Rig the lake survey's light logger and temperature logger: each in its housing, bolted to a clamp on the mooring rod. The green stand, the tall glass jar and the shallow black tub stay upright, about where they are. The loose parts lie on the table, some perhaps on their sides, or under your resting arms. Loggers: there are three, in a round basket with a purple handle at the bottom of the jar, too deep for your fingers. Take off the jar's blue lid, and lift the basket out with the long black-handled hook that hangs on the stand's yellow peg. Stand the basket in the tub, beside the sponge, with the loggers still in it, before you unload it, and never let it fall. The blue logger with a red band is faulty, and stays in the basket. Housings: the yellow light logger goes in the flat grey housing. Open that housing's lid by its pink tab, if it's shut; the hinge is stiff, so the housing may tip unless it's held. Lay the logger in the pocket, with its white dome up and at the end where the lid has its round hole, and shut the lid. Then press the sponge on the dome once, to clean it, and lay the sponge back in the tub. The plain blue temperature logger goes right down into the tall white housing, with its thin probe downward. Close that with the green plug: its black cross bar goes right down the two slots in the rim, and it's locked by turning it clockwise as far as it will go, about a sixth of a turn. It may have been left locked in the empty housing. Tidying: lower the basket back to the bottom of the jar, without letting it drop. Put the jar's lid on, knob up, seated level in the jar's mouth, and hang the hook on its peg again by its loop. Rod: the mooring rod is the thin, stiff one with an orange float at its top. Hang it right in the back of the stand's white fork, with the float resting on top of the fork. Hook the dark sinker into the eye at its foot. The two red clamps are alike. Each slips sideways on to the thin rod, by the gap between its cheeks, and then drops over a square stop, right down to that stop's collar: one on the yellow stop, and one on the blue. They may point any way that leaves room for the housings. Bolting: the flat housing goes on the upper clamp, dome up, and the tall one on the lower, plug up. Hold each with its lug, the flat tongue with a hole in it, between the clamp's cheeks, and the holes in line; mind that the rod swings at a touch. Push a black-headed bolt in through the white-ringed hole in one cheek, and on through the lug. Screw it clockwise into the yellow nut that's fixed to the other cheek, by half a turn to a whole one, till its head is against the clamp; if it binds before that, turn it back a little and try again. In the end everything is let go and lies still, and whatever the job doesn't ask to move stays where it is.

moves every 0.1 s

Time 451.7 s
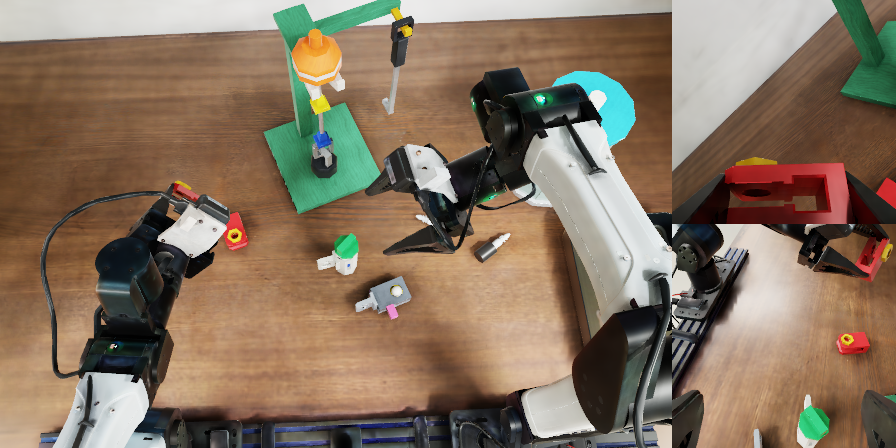C569 R512661308416549479477501597078 L451678325513532594572563469054

R494493496498500503500 L532491483510517520490
R494494496499500503500 L533491483510517519490
R494494496499500503500 L533492483511517519490
R496494496 L532492484512517518490
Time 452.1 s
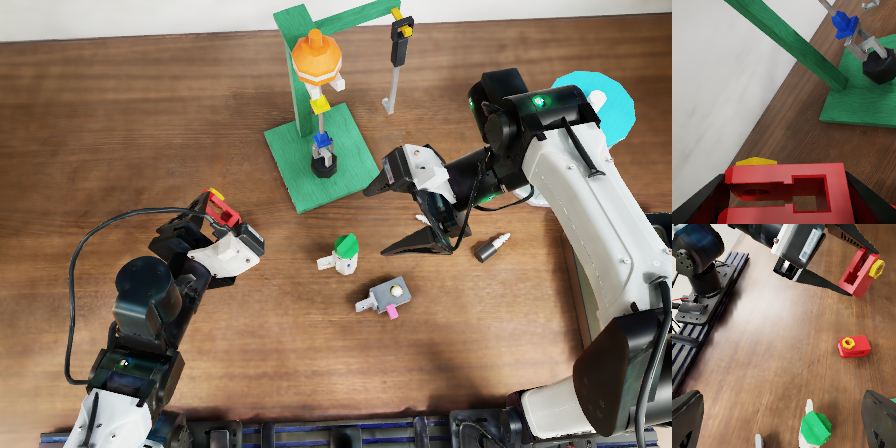C569 R511660308415548479477502597078 L463676320527527593553576463054

R497496498 L531493484512517518490
R499498499 L531491484514517517490
L532490483515517517490
L533491483515517516490
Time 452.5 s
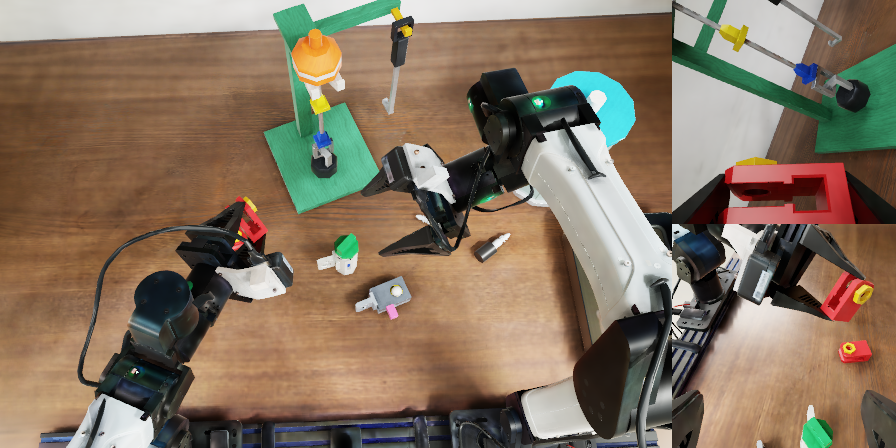C569 R511659307414547479477502597078 L473674315541522589534586463054

L533491483516517516490
L532490483517516515490
L533492482516516515490
L533492482517516515490
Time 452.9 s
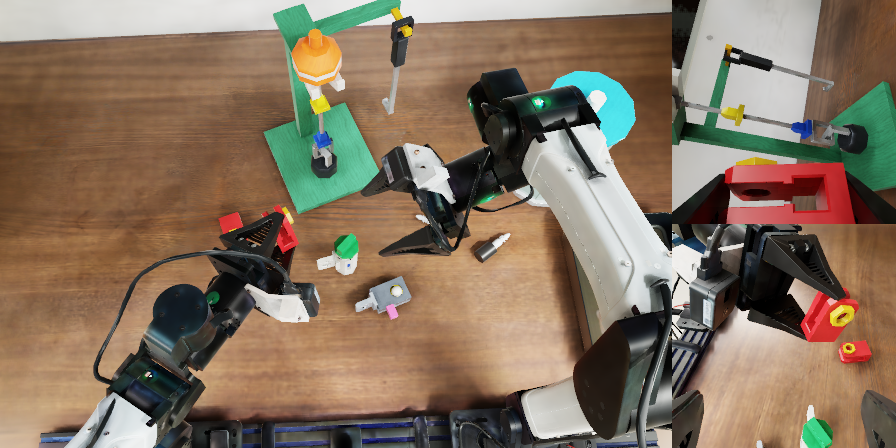C569 R511659307414547479477502597078 L485671310556515582516595472054

L531491484517515514490
L521493489514510511490
L518492489513509509490
L518488490513508507490
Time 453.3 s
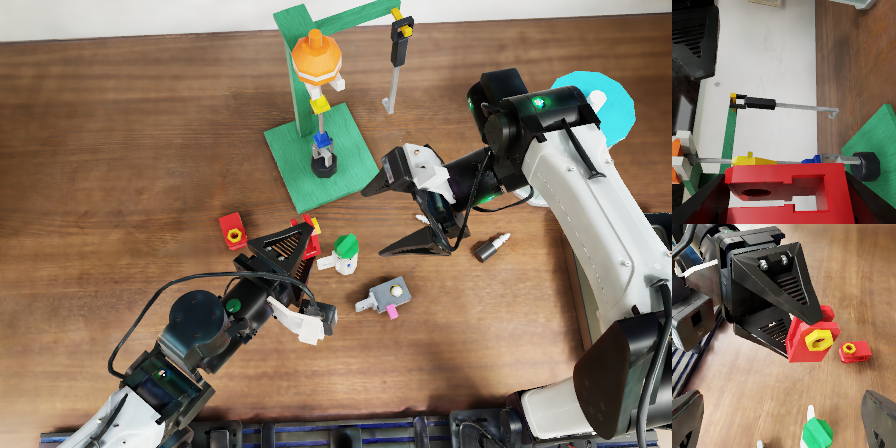C569 R511659307414547479477502597078 L493671307564512576503598482054

L518488490512508506490
L516488492511507505490
L510487495509504503490
L509485495509504502490
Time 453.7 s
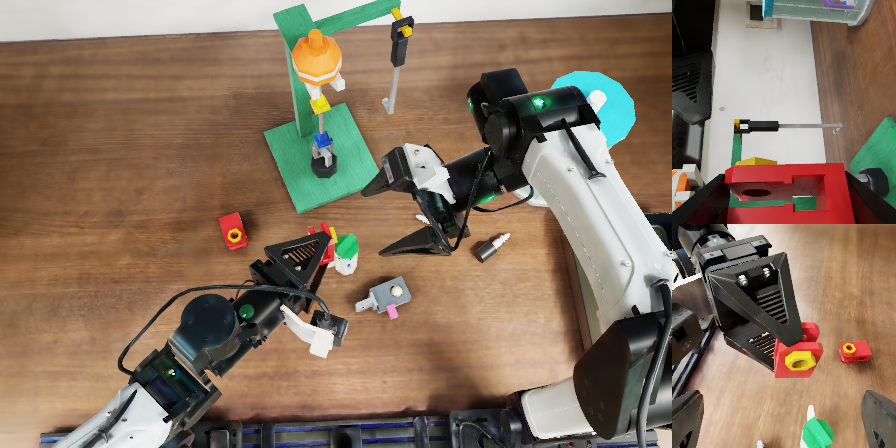C569 R511659307414547479477502597078 L497671304569512572496599487054

L508482496509504501490
L509481496509504500490
L510480496509504500490
L511479496509504500490
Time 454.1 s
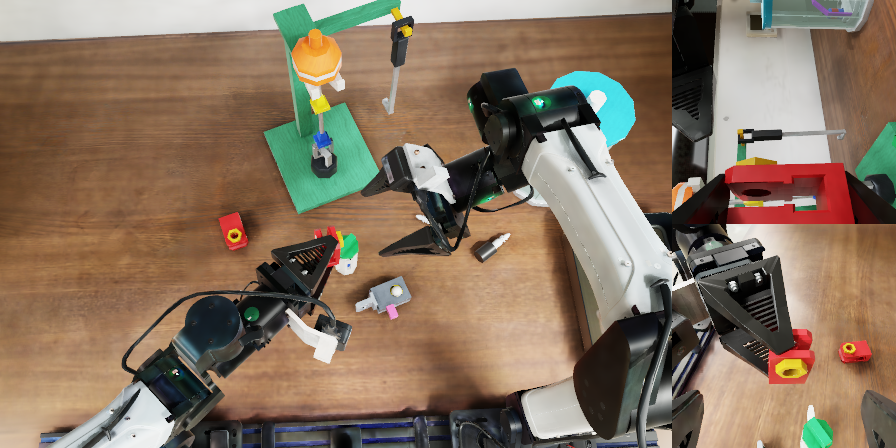C569 R511659307414547479477502597078 L499671303571511570493599491054

L510478496510504500490
L507478498509503499490
L505480499507502498490
L504481499506501498490
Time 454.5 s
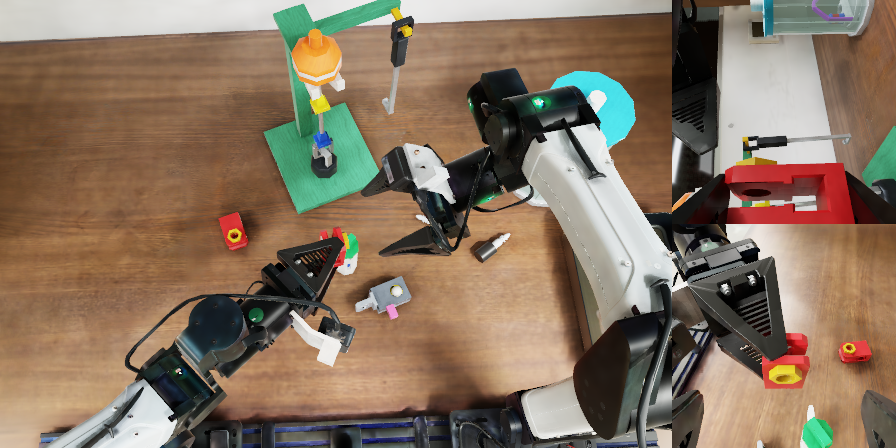C569 R511659307414547479477502597078 L500671303572511569491599493054

L504481499506501498490
L503480499506501497490
L502481500506501497490
L502484499505501498490
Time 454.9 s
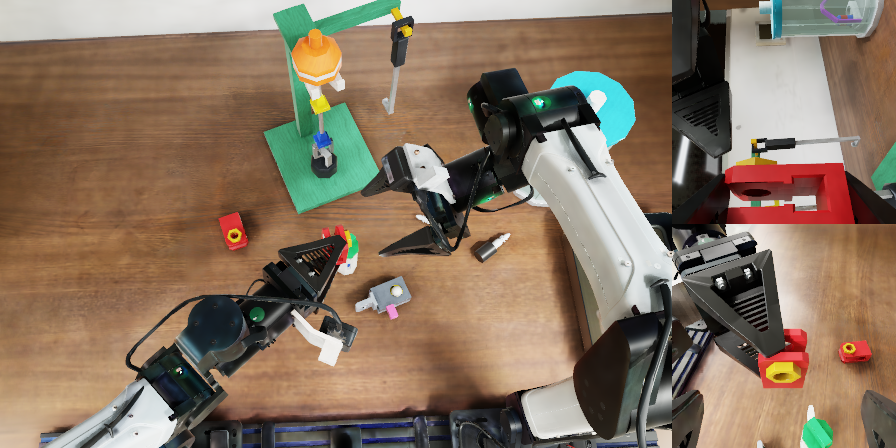C569 R511659307414547479477502597078 L501668303572508569493600496054

L501489499503500499490
L500493499
L499497500
hold
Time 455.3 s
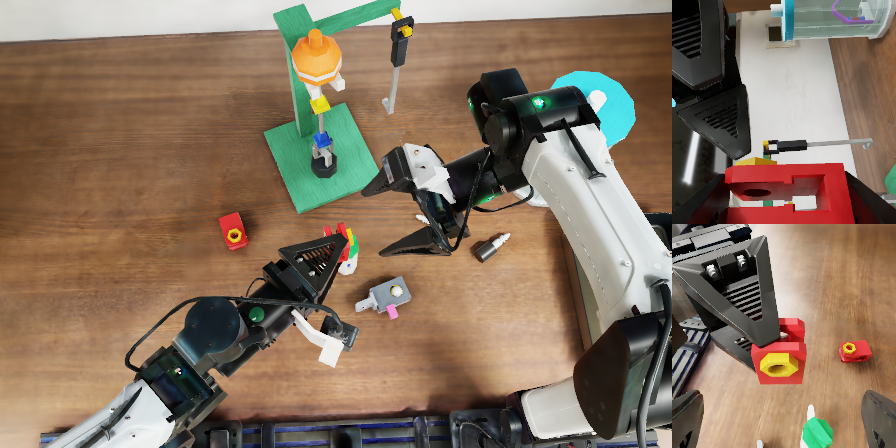C569 R511659307414547479477502597078 L501666302573505568494600499054

hold
hold
hold
R494505493497500500500
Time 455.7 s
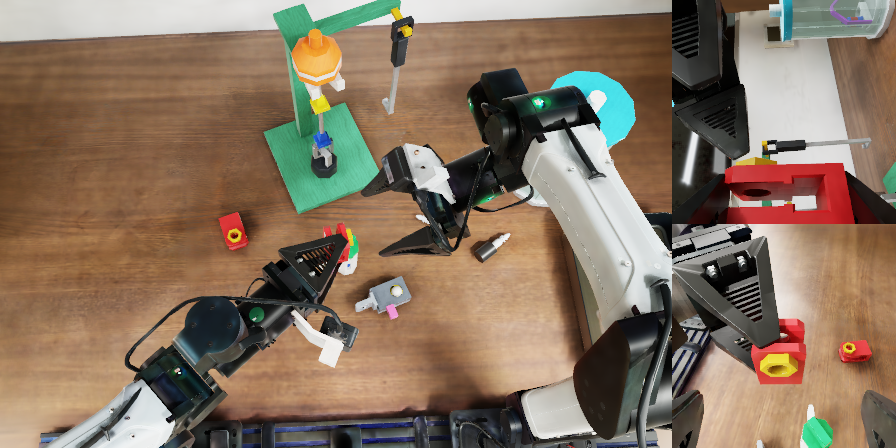C569 R511659307414547479477502597078 L501666302573506568493600499054

R490509487494500500500
R487509484491501500500
R486506490493501500500
R486504496495502500500
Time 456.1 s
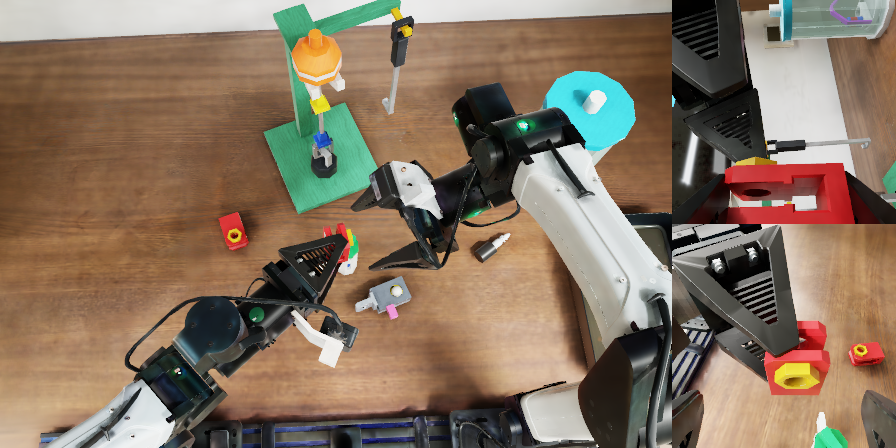C569 R507663304415547478476503597078 L501666302573506568493600499054

R487503498497502501500
R491501498496502500500
R493501498496501500500
R492501500
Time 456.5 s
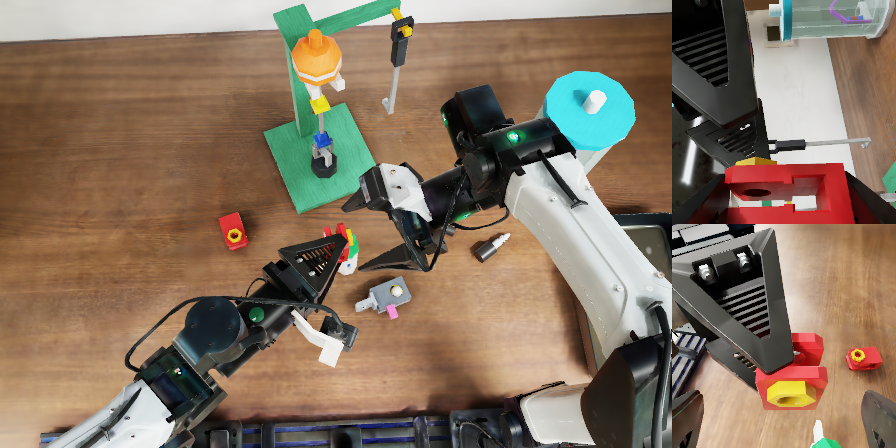C569 R505663304414547479477502597078 L501666302573506568493600499054

R490502500498501501500
R490503500499501501500
R492502498
R495501498497501500500
